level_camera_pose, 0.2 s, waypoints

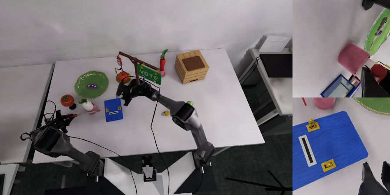R -167 904 514, -59 77 23, 22 -12 97, 19. L -488 940 397, 36 60 72, -14 -72 68, 15. Camera 1034, -2 87 49, 100 3 0
R458726378441577523522488597019 L378735349536560572486428568015

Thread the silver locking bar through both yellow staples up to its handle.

R458726378441578523522487597019 L381737350537560571485428568000
